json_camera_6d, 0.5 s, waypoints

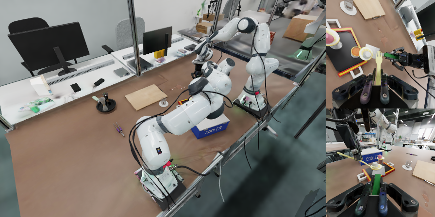R 313 -252 1471, -22 90 -39, -97 -18 15, 20. L 375 -225 1372, -22 23 95, 6 -97 25, 15. Camera 964, 0 -72 -70
{"right": {"position": [0.313, -0.252, 1.471], "rotation": [-0.064, -0.409, -0.910, -0.973, -0.177, 0.148], "gripper": 0.020}, "left": {"position": [0.375, -0.225, 1.372], "rotation": [-0.974, -0.113, -0.195, 0.063, -0.967, 0.248], "gripper": 0.015}}

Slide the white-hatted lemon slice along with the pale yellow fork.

{"right": {"position": [0.313, -0.251, 1.471], "rotation": [-0.064, -0.409, -0.910, -0.973, -0.177, 0.149], "gripper": 0.000}, "left": {"position": [0.377, -0.205, 1.388], "rotation": [-0.967, -0.143, -0.211, 0.088, -0.964, 0.252], "gripper": 0.000}}
